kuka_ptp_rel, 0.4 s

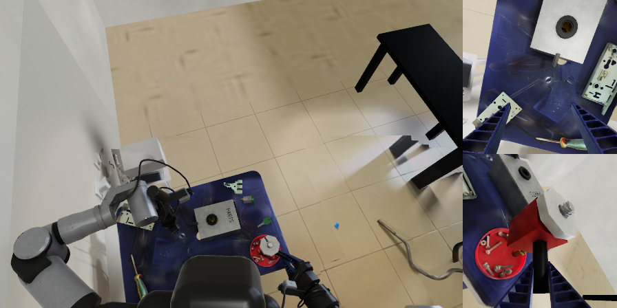R joints -8 -93 85 -126 99 50 1, 225 -246 164, 73 53 -42, 64 -32 70, 20. L joints -65 71 -58 -118 79 74 81, 355 169 208, 14 -20 -97, -82 -57 0, 83. Camera 73 -40 1272, 46 0 -89, 1 -100 1

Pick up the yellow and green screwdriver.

R: PTP_REL {A1 -3.92, A2 6.57, A3 -0.46, A4 3.19, A5 3.43, A6 -7.05, A7 -0.83}
R: GRIP(0.0)
L: GRIP(84.0)
